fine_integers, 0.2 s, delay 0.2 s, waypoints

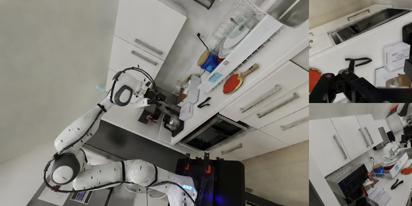R 411 -88 373, 11 38 -92, 3 92 38, 77. Camera 4 -774 540, 48 86 -14, 30 -31 -90
41095,-8778,37299,808,29773,5867,7744

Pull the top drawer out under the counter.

42329,-16117,25759,4778,26487,9726,6931
